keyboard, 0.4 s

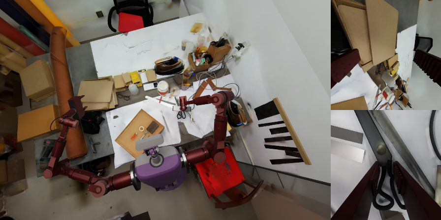R 146 1384 330, 1 98 21, 100 0 -5, 22. L -676 1150 338, -3 76 65, 1 -65 76, 92. Camera 1417, 0 97 23, 100 0 0

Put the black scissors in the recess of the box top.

R> a10 r6 q2 x22
